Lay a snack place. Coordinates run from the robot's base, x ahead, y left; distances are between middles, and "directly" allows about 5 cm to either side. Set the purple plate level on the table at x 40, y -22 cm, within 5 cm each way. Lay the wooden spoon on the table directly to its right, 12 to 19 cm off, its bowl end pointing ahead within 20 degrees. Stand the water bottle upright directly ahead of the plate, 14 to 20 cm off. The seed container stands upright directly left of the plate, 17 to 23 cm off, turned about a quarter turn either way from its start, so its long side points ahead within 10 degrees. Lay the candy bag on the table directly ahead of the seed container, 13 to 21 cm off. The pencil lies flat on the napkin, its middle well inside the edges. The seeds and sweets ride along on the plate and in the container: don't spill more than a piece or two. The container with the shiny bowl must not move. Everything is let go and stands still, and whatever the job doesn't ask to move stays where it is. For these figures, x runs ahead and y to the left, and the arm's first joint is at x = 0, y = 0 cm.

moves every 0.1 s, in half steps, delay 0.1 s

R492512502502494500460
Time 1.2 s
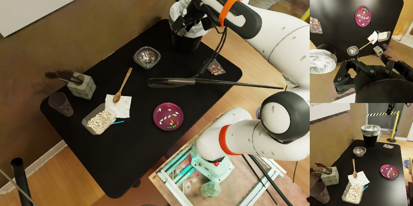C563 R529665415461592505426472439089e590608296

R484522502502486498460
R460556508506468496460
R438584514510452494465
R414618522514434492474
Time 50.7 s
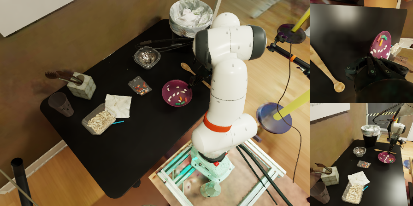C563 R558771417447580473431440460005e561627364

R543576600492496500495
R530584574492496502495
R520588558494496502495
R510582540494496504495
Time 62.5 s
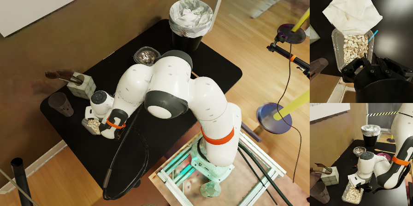C563 R434779351490600503575509434021e513629327

R498500500498500500479
R498500500498500500485
R498500500498500500485
R498500500498500500485
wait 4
R498490500
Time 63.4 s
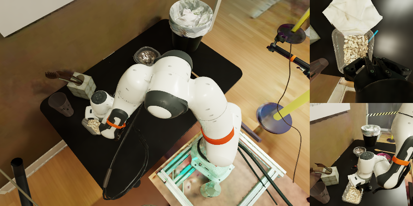C563 R434779351490599503575509434016e513629328

R498480500
R500454498
R500430498
R504422496
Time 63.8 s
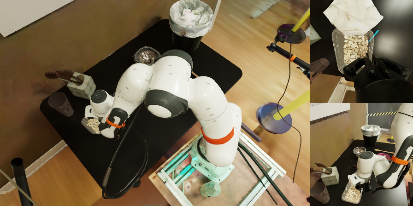C563 R433778352490599502574509434016e514628328

R508422496
R512438494
R516456492
R518472492
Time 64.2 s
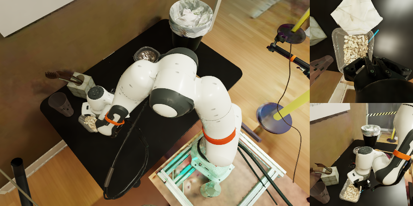C563 R431770353489599503574510434016e517625327

R520478492
R518482492
R514482494
R514484494
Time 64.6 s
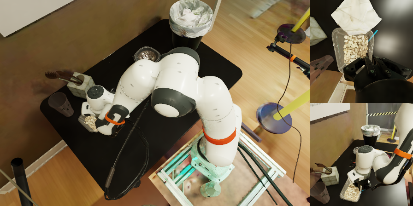C563 R432770352490599502575509434016e518625326

R512484494
R512484496
R512482496
R512482496
R512482496
R512482494
R512484494
R510484496
R508488496
R508490496
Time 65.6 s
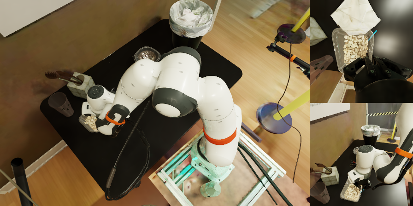C563 R433769352490599502575509434016e519624326

R508490496
R508490496
R506490498
R506490498
R506490498
R506490498
R506490496
R506490496
R504492498
R504494498
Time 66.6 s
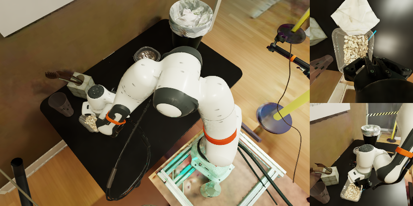C563 R433768352490600502575509434016e520623326

R502496498
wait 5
R514476504500508500490
R526452512502518500490
R560454530502546498490
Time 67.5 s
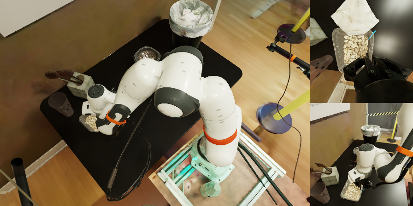C563 R434766352491600502574508433016e522622325

R590462545504570498490
R614478553506588498490
R624490553506596496490
R624496551508598498490
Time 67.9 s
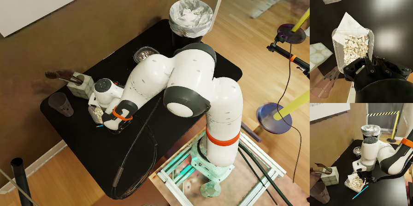C563 R449762360495600505544507410016e529617323

R618496553510600500490
R614494555510600500490
R612494557510600502490
R610492557512598502490
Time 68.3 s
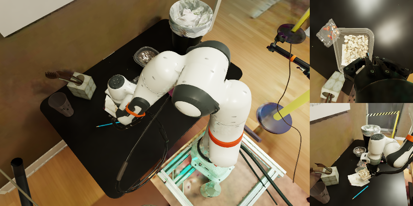C563 R468763368502600509495509401016e535613322

R610492557512598502490
R606494555512596500490
R604496555510594500490
R586506548508580500490
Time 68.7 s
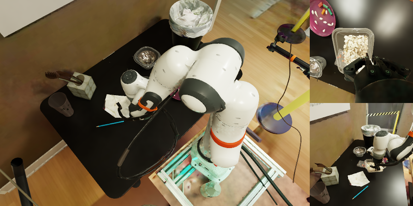C563 R486763376508599510449513415016e540611323

R572518542508568500490
R546538530508546500490
R524554524508530500490
R506568522508518500490
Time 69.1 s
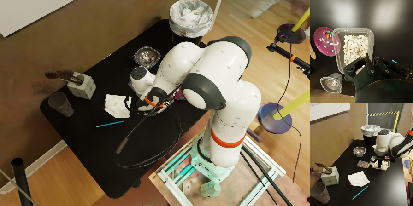C563 R496766379511599508428514432016e541611325

R496576522508512500490
R490572524506506500490
R488566524506504500490
R486554528506500500490
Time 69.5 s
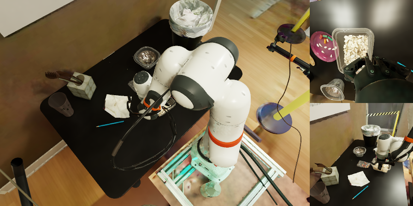C563 R497774378512599507425514436016e534614326

R484544530506500500490
R484534530506498500490
R484528528506498500490
R486522526
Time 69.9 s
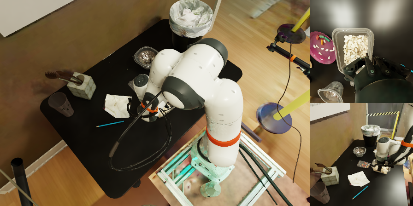C563 R497778379513599508425515436016e530617328

R486516526
R486514524
R486512524
R486512524
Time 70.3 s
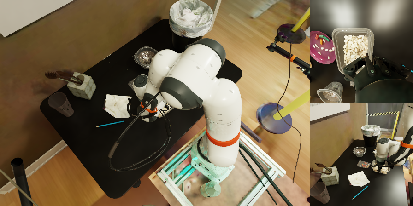C563 R497779379513599508425515436016e529618328

R486512524
R486512524
R488512522
R494512516
R496508508
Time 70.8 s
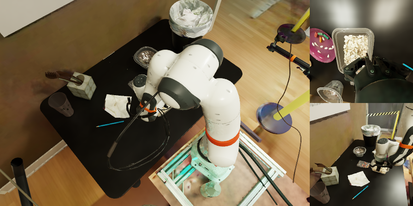C563 R496780381512599510425516436016e527619329

R498504502
hold
hold
hold
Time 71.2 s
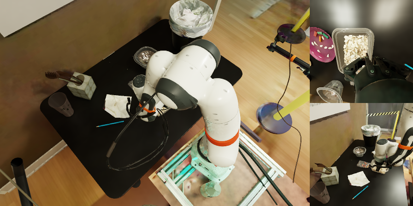C563 R496781382512599510425516436016e526620329

R498498500500500502529
R500498500500500502528
R500498500500500500528
R502500498500500500519
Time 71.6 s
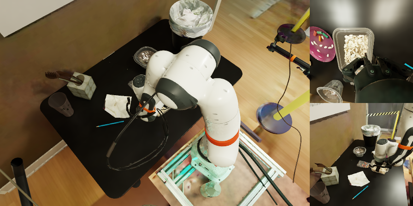C563 R495780382512599511425516436035e526620329

R502500498500500500509
R502500496
R504500496
R504500496
R504500496
R504500496
R504500496
R504500496
R502490496
R502480496
R500450494
R498420492
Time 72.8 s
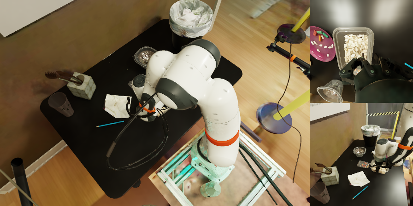C563 R495780383511599511425516436044e528619328

R480406480496488500500
R462402466494478500500
R426432448490456500482
R396460441488436500482
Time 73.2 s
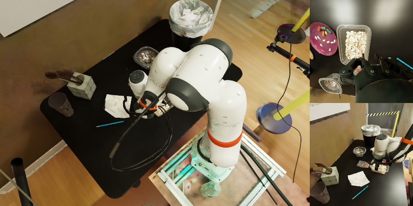C563 R488769381509599511431514429042e533615325

R368490437486418500485
R352512437486410498495
R344526443486406498500
R340536449486404498500
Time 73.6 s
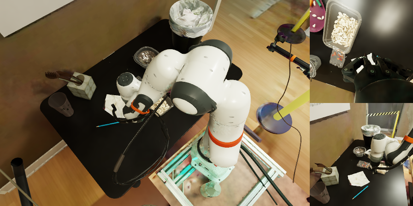C563 R467766369501600508468508406026e531616324

R346546455486412496500
R354552461486420496500
R376562469490440496500
R394570477492456496500
